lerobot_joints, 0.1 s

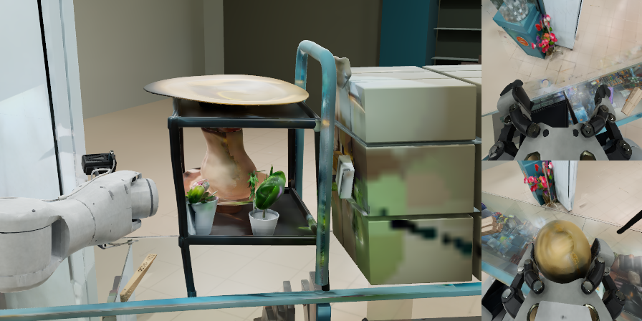R joints 8 28 -6 -98 -4 -41 18, 371 -546 151, 84 34 -41, 36 -93 -4, 102. L joints 98 36 -123 -87 -35 -2 -46, 555 329 422, 78 -24 -57, -30 -95 -1, 120. Camera -890 -759 622, 96 -7 -27, -8 -100 -1
{"right_j1.pos": 8.1, "right_j2.pos": 27.7, "right_j3.pos": -6.1, "right_j4.pos": -97.5, "right_j5.pos": -4.3, "right_j6.pos": -41.0, "right_j7.pos": 18.4, "right_grip.pos": 85, "left_j1.pos": 98.2, "left_j2.pos": 35.8, "left_j3.pos": -122.6, "left_j4.pos": -87.2, "left_j5.pos": -35.4, "left_j6.pos": -1.6, "left_j7.pos": -46.4, "left_grip.pos": 100}

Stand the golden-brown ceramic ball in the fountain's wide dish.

{"right_j1.pos": 6.3, "right_j2.pos": 37.4, "right_j3.pos": 5.4, "right_j4.pos": -104.3, "right_j5.pos": 7.9, "right_j6.pos": -36.6, "right_j7.pos": 30.6, "right_grip.pos": 51, "left_j1.pos": 98.2, "left_j2.pos": 35.8, "left_j3.pos": -122.6, "left_j4.pos": -87.2, "left_j5.pos": -35.4, "left_j6.pos": -1.6, "left_j7.pos": -46.4, "left_grip.pos": 100}
